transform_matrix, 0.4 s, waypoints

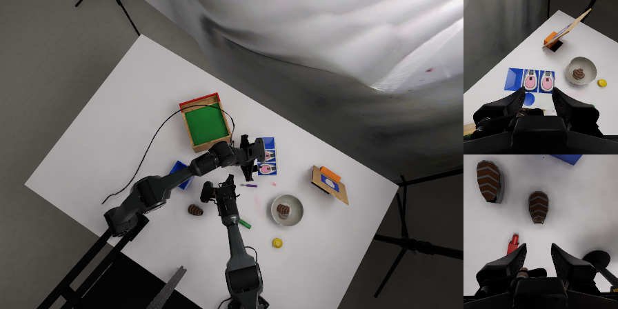R 303 10 71, 0 2 -100, 95 31 1, 46. L 473 -22 209, 36 -47 -80, -79 -62 0, 50. Camera 276 -30 1187, 16 10 -98, 54 -84 0
right matrix: -0.306 0.952 0.002 0.303 0.952 0.306 0.018 0.010 0.016 0.008 -1.000 0.071; gripper: 0.046
left matrix: 0.498 -0.788 0.363 0.473 -0.632 -0.616 -0.470 -0.022 0.594 0.005 -0.804 0.209; gripper: 0.050

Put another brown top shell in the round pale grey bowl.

right matrix: -0.318 0.948 -0.005 0.284 0.948 0.318 0.009 0.061 0.011 -0.002 -1.000 0.056
left matrix: 0.494 -0.786 0.372 0.473 -0.628 -0.618 -0.473 -0.019 0.602 0.000 -0.799 0.213
